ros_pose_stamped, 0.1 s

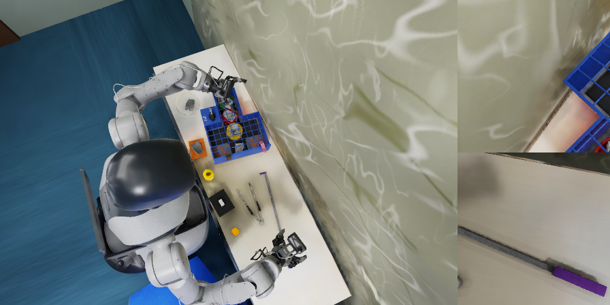R 456 -345 209, 78 20 -59, 28 -96 4, 121. L 462 288 276, 80 -50 -33, -60 -65 -46, 121. Camera 227 -186 1360, 9 23 -97, 94 -33 1
right_pose: {position: {x: 0.4557, y: -0.3447, z: 0.2091}, orientation: {x: -0.880, y: -0.133, z: -0.453, w: 0.048}}
right_gripper: {position: 0.1206}
left_pose: {position: {x: 0.4622, y: 0.2876, z: 0.2756}, orientation: {x: 0.700, y: -0.416, z: 0.580, w: 0.014}}
left_gripper: {position: 0.1206}

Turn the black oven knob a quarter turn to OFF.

left_pose: {position: {x: 0.4525, y: 0.2693, z: 0.2618}, orientation: {x: 0.683, y: -0.496, z: 0.536, w: 0.016}}
